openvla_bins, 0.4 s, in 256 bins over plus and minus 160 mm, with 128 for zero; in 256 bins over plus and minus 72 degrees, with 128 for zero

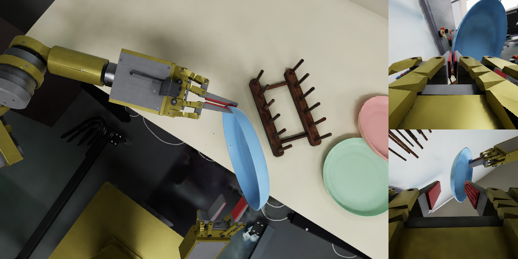R 81 158 591, 38 -78 -50, -90 -17 -41, 47. L 59 -41 495, 96 25 9, -26 97 2, 4. Camera 717, 0 -20 -98

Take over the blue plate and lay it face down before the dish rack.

136 112 114 128 127 130 121 128 128 128 128 128 128 0
